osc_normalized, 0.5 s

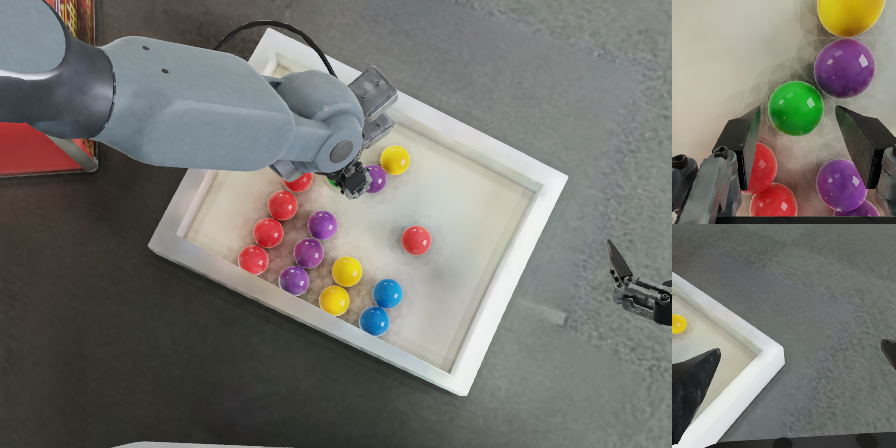R 310 -340 240, 79 21 -58, 27 -96 1, 101. L 405 -3 61, 8 -9 -99, -73 -68 0, 50. Camera 122 -8 1188, 19 1 -98, 4 -100 0

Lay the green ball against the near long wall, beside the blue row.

[0.000, 0.000, 0.000, 0.000, 0.000, 0.000, -1.00, 0.012, -0.011, -0.052, -0.006, -0.001, 0.006, 0.35]
